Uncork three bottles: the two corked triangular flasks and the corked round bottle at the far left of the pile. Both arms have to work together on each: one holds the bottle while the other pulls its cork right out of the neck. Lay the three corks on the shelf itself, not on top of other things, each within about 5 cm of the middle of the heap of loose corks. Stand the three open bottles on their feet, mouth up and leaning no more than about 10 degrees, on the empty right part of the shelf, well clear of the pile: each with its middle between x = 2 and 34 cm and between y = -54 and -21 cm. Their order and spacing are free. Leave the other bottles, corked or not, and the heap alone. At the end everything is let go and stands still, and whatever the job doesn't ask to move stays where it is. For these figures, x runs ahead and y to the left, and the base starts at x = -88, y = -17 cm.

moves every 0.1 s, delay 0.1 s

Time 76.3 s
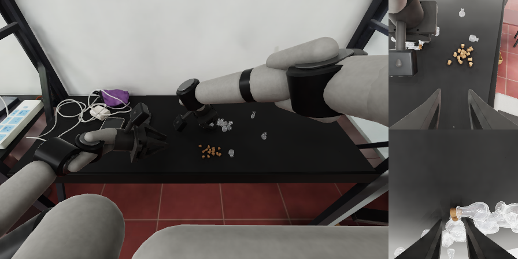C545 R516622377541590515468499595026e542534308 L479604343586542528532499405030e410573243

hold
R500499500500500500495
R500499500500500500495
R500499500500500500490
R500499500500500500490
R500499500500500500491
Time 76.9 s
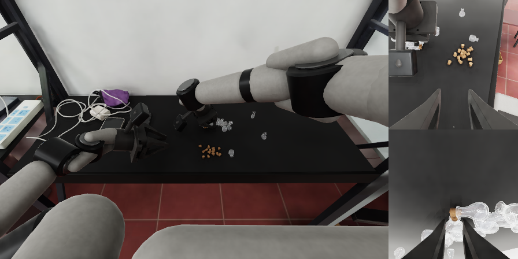C545 R516622377541590515468499595018e542534308 L479604343586542528532499405030e410573243

R500499500500500500495
R500499500500500500495
R500497500500500500495
R500494500500500500505
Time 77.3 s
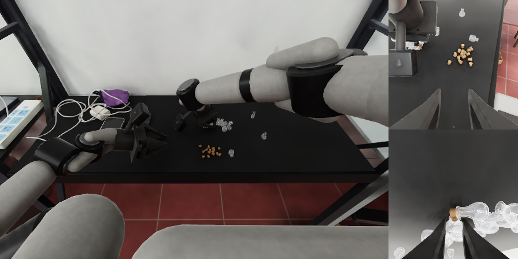C545 R516622377541590515468499595018e543533308 L479604343586542528532499405030e410573243

R500489499
R501484498500501501500
R505480497500503505500
R510480495500505508500
R516480496502507513500
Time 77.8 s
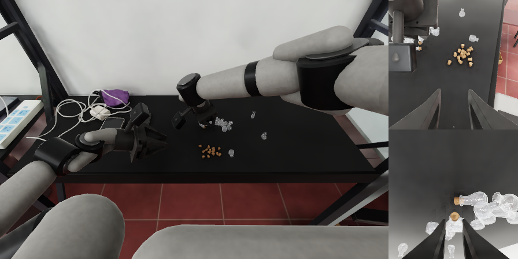C545 R515617375536592514468498595018e549529308 L479604343586542528532499405030e410573243

R519481494502508516500 Le496492502
R522482493501509517500 Le496490502
R523483493501510517500
R522487492501510517500
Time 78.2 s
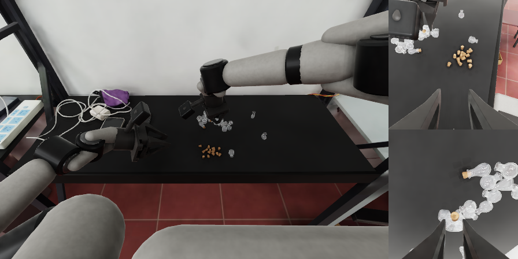C545 R520611372514598514479489597018e566525306 L480603343587541528531500405030e410571244

R522492489501509517500
R524498487500509517500 L504500499
R525502486500509517500 L509499500
R524501487500509517500 L523499500e494487514
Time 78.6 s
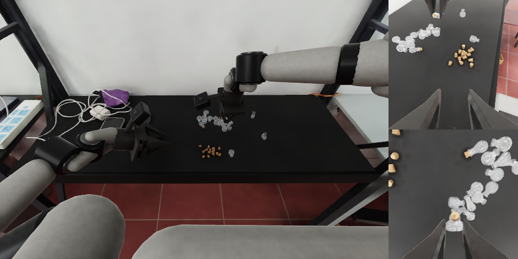C545 R528608368491598517494482598018e583525299 L480604343586542529533499406030e409570245

R522501485500508518500 L535499501500501499500e493484522
R514501490500505511500 L524495501
R514502492499505508500 L521493504503501501500
R509499492500504510500 L529495504
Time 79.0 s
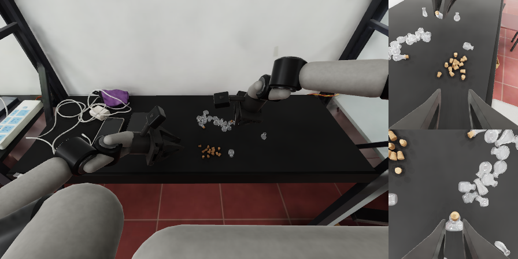C545 R534609365476595519505482598018e596528292 L490606343586541529532498405030e409569250

R510498490500505512500 L538495502
R517501490500506512500 L536492506
R515500490500505512500e523505478 L536493506e512513519
R514500489500505512500 L538493504e513511520
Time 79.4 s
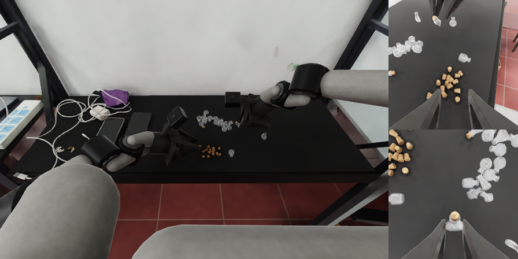C545 R537609362461589523514482597018e603529285 L506607342587541528531498405030e413574256

R514500489500506512500 L536494505
R514501489500506512500 L536495506
R514500490500505512500 L535497505
R514499491500505512500 L536497505e518509521
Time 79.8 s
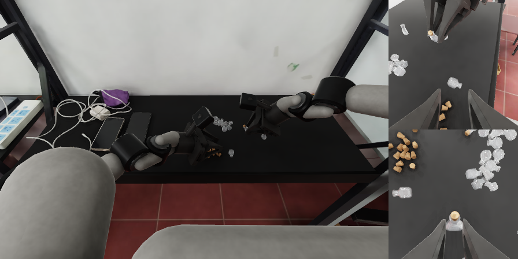C545 R542610358448581527524484596018e609531277 L521607342587541527531498405030e420581263

R514500490500506512500 L536496506e518506523
R513500490500506512500 L534496506
R512502490500506513500 L534498507501499500495
R512503491501506513500 L535501506501500500495
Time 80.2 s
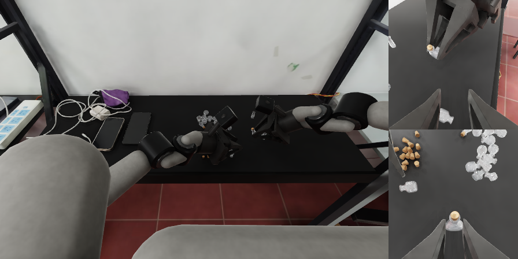C545 R547610355437571532533487593018e612532271 L535608343587541528531499405029e429585269

R512505492500505511500 L530501506
R513507493500505511500 L524499508501500500493
R513506495500505510500 L519500507501499500495e514500514
R512507494499505509500 L516501506e511498512
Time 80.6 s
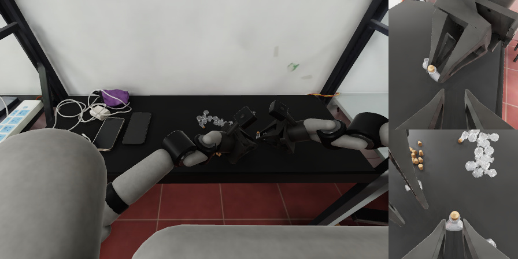C545 R550613352428559537540492591018e614534267 L546609345587541528531499405019e437589274

R509505495500504507500 L513500505
R506501498500503504500 L507497504
R506501499500503504500 L505498502
R507501499500503506500 L505499502
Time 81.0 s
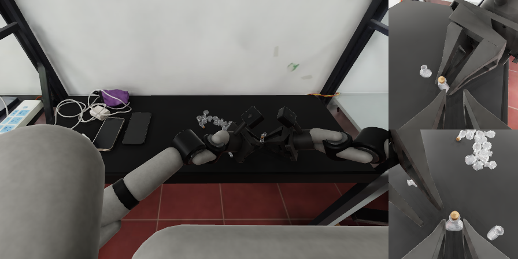C545 R551614350425553540544495590018e615536266 L549610346587541528532499405019e440590277

R509504497500503506500 L507499503
R508505496499503506500 L506498503
R505501498500502504500 L504499502
R505500498500502503500 L503499502
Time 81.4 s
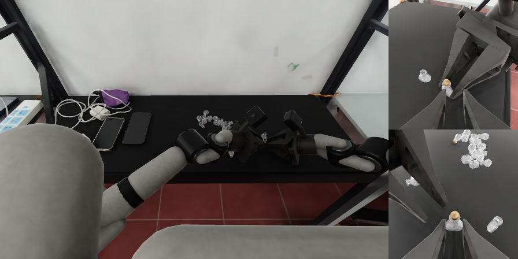C545 R554617349423547543548498588018e615538265 L552610346587540528532499405019e442590278

R505500497500502504500 L503499502
R505501498499502503500 L502498502
R504501499 L501498501
R502497500
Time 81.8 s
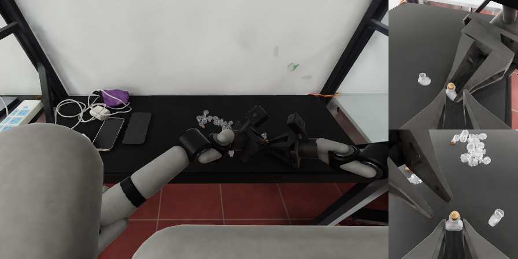C545 R554617348422544544549500587018e616539264 L553610347587540528531499405019e443590278

R502497501
R502497501
R501497500
hold
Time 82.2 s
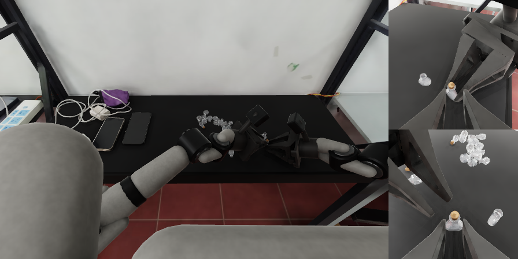C545 R555617349422544544549500587018e616539264 L553610347587540529532499405019e443590278

hold
hold
hold
L503499501
L506499502
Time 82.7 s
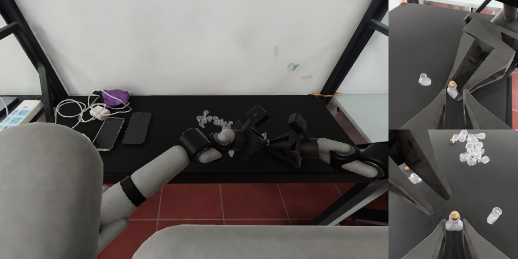C545 R555617348422544544550500587018e616538264 L553610347587541529532500405019e443590279

L508499503
L508497504
L507498504
L508497503
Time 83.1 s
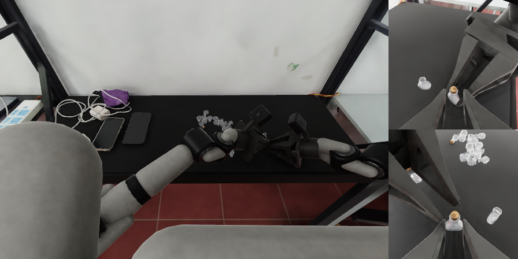C545 R555617348422544544550500587018e616538264 L555610348587541529532500405019e445591280

L508498503
L505497502
L503497500
L501498500
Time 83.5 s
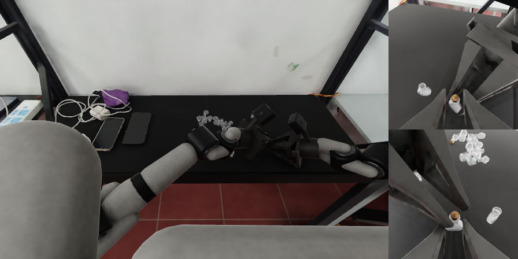C545 R555617348422544544550500587018e616538264 L557611349587541529532500405019e447591281

L501497500
L501497500
L501497500
L501498500
hold
hold
L500498499
L501497499
L501498500
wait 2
L500498499
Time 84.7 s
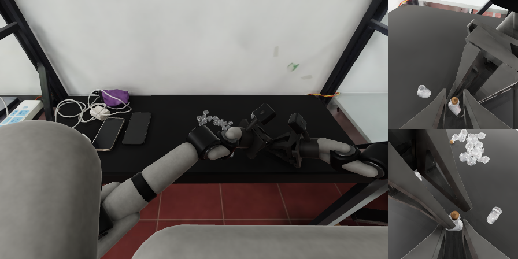C545 R555617348422544544550500587018e616538264 L558610349587541529532500405019e447591281

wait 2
L500500500499500500495
L500500500499500500495
L500499500500500500494
L500498500500500500495
L500498500500500500495
